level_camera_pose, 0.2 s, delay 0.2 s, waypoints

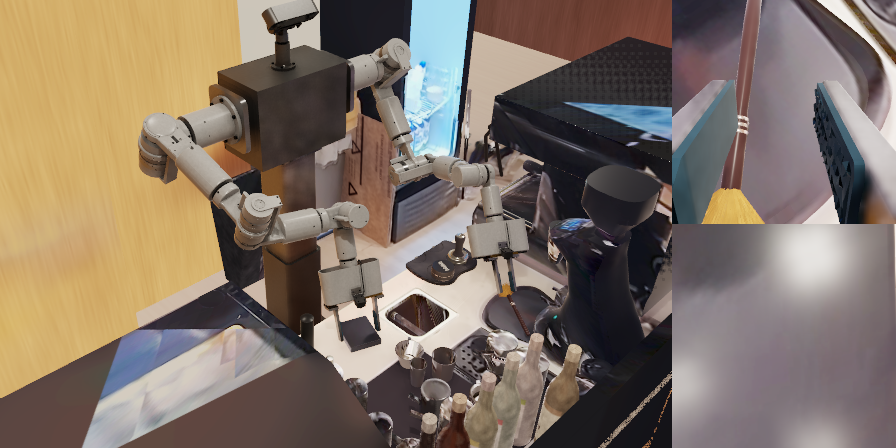R 61 1261 1346, 16 90 -40, -93 -1 -38, 94. L 463 1206 1457, 14 74 -65, -98 0 -22, 30. Base. Camera 1282, 0 56 83, 100 0 0
R515815586516590460407499462094 L616801614514574435402500478030 B500500500

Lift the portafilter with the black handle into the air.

R516810587516591461407500462094 L616801614514575435402500479030
